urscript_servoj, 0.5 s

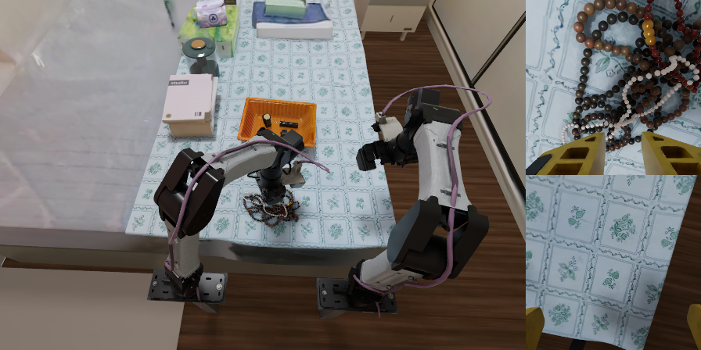R joints -14 88 83 -71 -9 -27, 315 -282 199, 28 9 -96, 26 -97 -2, 94. L joints -40 107 79 -63 0 27, 259 16 75, -1 1 -100, -92 -40 1, 24. Camera -138 14 843, 52 3 -85, 5 -100 0
servoj([-0.2392, 1.5331, 1.4552, -1.2390, -0.1492, -0.4746]) # right
rq_move(1) # right
servoj([-0.6931, 1.8642, 1.3718, -1.0910, 0.0057, 0.4687]) # left
rq_move(191) # left

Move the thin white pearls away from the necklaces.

servoj([-0.2393, 1.5345, 1.4552, -1.2390, -0.1492, -0.4746]) # right
rq_move(0) # right
servoj([-0.7046, 1.8908, 1.2701, -0.9647, 0.0054, 0.4565]) # left
rq_move(194) # left
